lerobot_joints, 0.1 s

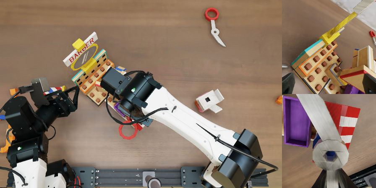R joints 52 98 88 -79 1 84, 194 -2 163, 3 -1 -100, -53 -85 -1, 15. L joints 17 41 24 -17 35 -19, 265 225 170, 81 -36 -46, -4 -82 57, 79. Camera 32 -2 896, 29 -1 -96, 0 -100 1
{"right_j1.pos": 52.4, "right_j2.pos": 97.9, "right_j3.pos": 87.7, "right_j4.pos": -78.8, "right_j5.pos": 1.3, "right_j6.pos": 84.2, "right_grip.pos": 16, "left_j1.pos": 16.7, "left_j2.pos": 41.1, "left_j3.pos": 23.9, "left_j4.pos": -17.0, "left_j5.pos": 35.3, "left_j6.pos": -18.8, "left_grip.pos": 83}

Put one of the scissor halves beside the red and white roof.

{"right_j1.pos": 52.7, "right_j2.pos": 98.8, "right_j3.pos": 87.3, "right_j4.pos": -77.6, "right_j5.pos": 1.4, "right_j6.pos": 84.2, "right_grip.pos": 0, "left_j1.pos": 16.7, "left_j2.pos": 41.1, "left_j3.pos": 23.9, "left_j4.pos": -17.0, "left_j5.pos": 35.3, "left_j6.pos": -18.8, "left_grip.pos": 83}
